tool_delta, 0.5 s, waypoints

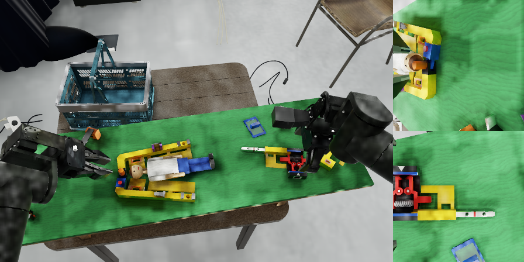R 279 732 404, -17 99 1, 8 0 100, 106. L -238 712 358, 62 77 16, -25 0 97, 27. Camera 937, 0 84 55, 100 0 0

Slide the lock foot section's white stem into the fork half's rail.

R497500554500500500499 L500500500500500500501
